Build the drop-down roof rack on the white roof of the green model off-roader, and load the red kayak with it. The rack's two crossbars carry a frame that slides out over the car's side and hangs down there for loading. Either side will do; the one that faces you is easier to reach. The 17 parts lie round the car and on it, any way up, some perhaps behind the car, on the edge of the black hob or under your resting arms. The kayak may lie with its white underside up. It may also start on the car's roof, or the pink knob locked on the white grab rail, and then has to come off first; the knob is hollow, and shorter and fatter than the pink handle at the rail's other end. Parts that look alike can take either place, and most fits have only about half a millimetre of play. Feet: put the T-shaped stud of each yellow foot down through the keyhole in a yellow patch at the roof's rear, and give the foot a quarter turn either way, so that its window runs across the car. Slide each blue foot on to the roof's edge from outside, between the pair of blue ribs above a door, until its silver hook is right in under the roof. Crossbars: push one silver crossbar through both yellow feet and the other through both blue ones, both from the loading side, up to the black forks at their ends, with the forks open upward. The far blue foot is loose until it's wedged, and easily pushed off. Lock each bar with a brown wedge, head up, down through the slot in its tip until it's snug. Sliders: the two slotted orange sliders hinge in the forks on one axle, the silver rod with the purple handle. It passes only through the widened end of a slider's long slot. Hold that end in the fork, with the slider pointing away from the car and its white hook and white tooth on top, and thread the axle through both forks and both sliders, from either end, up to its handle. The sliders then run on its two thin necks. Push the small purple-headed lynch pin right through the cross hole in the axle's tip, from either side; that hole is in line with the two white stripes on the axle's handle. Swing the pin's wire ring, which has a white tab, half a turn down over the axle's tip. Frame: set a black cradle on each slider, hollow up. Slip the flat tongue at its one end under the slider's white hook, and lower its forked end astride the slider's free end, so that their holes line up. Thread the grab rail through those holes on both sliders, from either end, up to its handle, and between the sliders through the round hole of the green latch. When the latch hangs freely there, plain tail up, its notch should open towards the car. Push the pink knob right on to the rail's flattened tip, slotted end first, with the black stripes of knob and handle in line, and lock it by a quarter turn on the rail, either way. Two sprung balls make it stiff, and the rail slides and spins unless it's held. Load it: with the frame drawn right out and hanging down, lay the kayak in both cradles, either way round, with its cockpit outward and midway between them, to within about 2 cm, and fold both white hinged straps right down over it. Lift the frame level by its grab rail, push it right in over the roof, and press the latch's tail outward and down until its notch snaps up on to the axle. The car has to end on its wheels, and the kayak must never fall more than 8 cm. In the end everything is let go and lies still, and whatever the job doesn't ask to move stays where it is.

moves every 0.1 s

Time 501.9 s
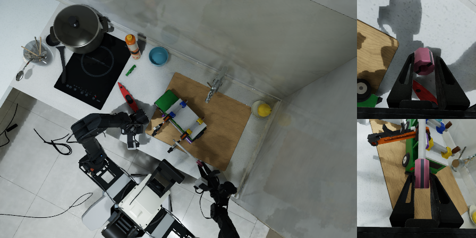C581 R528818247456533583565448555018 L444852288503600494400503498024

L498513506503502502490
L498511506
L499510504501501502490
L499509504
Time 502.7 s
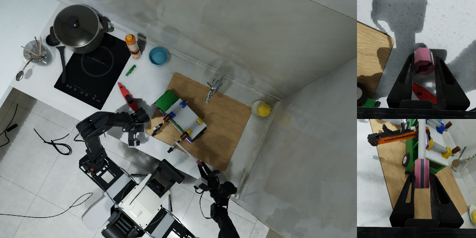C581 R528818247456533583565448555018 L443858291501600498400501501024

L499503500
hold
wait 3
L500506500
L500509500
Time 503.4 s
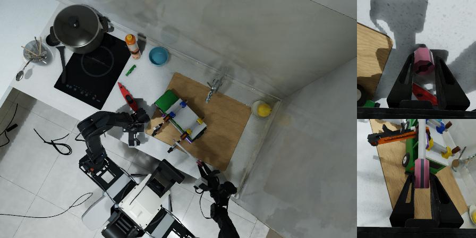C581 R528818247456533583565448555018 L443859292501600499400501501024

L499509500501500501490
L499508500
L499508499
L499507499
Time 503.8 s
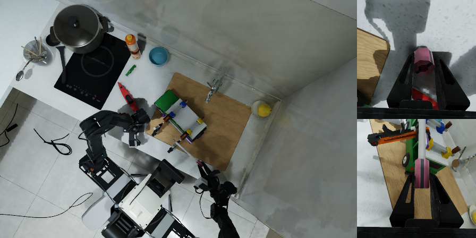C581 R528818247456533583565448555018 L443862292500600500400500501024

L499506499
L499506499
L499505500500501500516
L500502500500501501516
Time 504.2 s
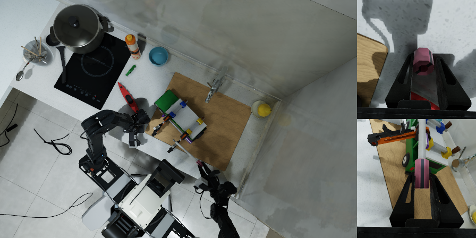C581 R528818247456533583565448555018 L443864292500600500400500502031

L500501500500500500512
hold
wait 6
L500488499
L500476499
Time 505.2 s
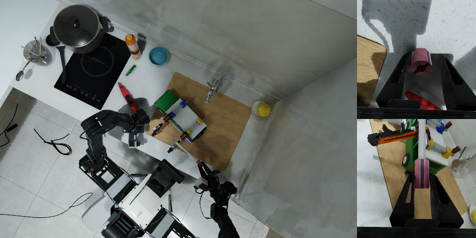C581 R528818247456533583565448555018 L442862291499600499400499502038

L501471508500493498500
L500472517500486495500
L497483523500482495500
L495492525500481495500
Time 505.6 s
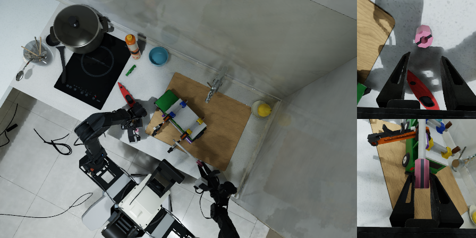C581 R528818247456533583565448555018 L442854297505600497401505484038

L493498524500480496491
L493499524500480496491
L494500524499481496495
L494501525499481496500
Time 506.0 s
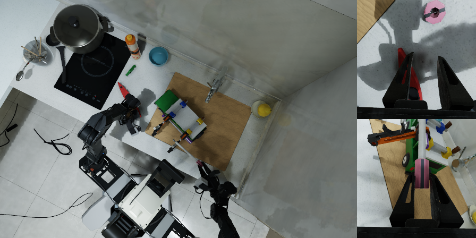C581 R528818247456533583565448555018 L440854305513599497410511458030

L493501524499480496500
L493501524499480497500
L493501524499481497500
L494502524498481496500
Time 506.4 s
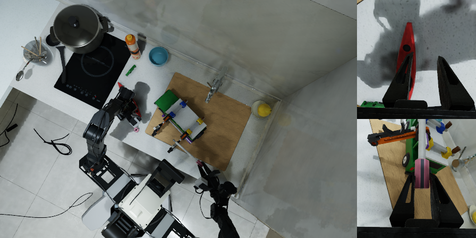C581 R528818247456533583565448555018 L438854314519598500426514435030

L493502524498481496500
L493502524499481496500
L493502524499481496500
L493502523498481496500
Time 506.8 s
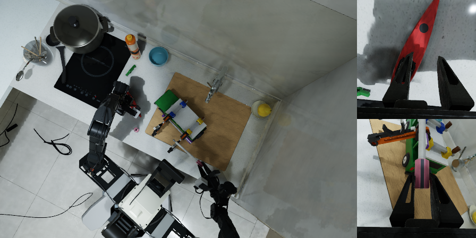C581 R528818247456533583565448555018 L436854323526597503447517417030

L493501524498482496500
L492502524498482496500
L492502524499481496500
L493502523499481497500
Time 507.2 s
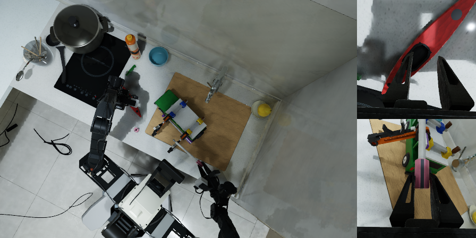C581 R528818247456533583565448555018 L433854332530595508473517405030

L493501523498482496500
L494501523498482496500
L492502524499481496500
L493502523499482496500
